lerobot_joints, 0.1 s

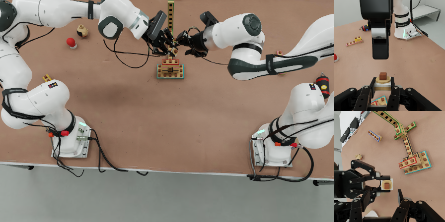R joints 89 -24 -32 -147 -29 166 99, 283 -35 352, 31 57 -76, -20 -74 -64, 60. L joints 38 68 -94 -133 51 150 34, 303 0 302, -21 -74 -63, -93 36 -11, 32. Camera -307 -3 1138, 36 2 -93, 5 -100 -1
{"right_j1.pos": 88.7, "right_j2.pos": -23.8, "right_j3.pos": -32.1, "right_j4.pos": -147.2, "right_j5.pos": -29.1, "right_j6.pos": 166.2, "right_j7.pos": 98.7, "right_grip.pos": 67, "left_j1.pos": 38.5, "left_j2.pos": 67.6, "left_j3.pos": -93.7, "left_j4.pos": -133.5, "left_j5.pos": 50.9, "left_j6.pos": 150.4, "left_j7.pos": 34.3, "left_grip.pos": 36}

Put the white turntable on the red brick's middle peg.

{"right_j1.pos": 87.8, "right_j2.pos": -18.9, "right_j3.pos": -32.6, "right_j4.pos": -148.1, "right_j5.pos": -29.1, "right_j6.pos": 173.3, "right_j7.pos": 100.3, "right_grip.pos": 67, "left_j1.pos": 38.7, "left_j2.pos": 67.6, "left_j3.pos": -93.8, "left_j4.pos": -133.6, "left_j5.pos": 50.6, "left_j6.pos": 150.3, "left_j7.pos": 34.3, "left_grip.pos": 0}
